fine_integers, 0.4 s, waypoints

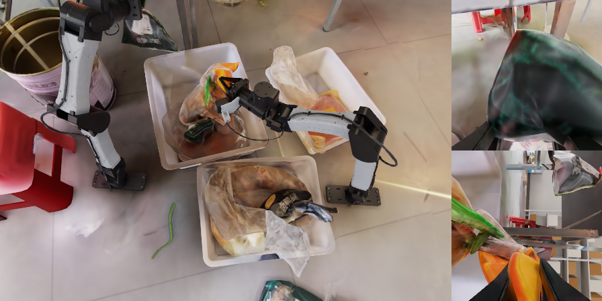R 293 67 266, 62 78 -8, 4 8 100, 21. L 409 339 471, 89 -5 -46, -4 -100 4, 43. Camera -282 28 1020, 39 2 -92, 6 -100 1
29346,6717,26551,6530,19191,17550,2137,40932,33873,47119,26391,-263,16032,4301

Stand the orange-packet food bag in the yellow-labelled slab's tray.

29784,7233,28609,6479,19006,17822,0,37945,39394,51942,25721,86,17816,3226
